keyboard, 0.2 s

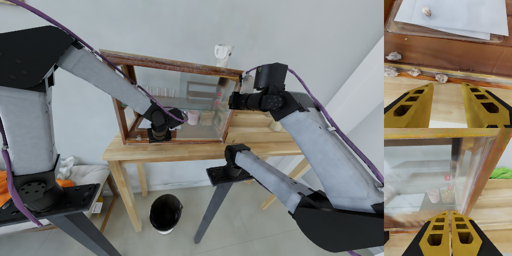R 202 124 484, -14 29 95, 99 0 15, 0. L -124 363 455, -16 79 59, 95 -4 30, 44. Camera 409, 7 52 85, 99 -13 0

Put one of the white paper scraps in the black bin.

L> a6 f5 s2 k1 j1
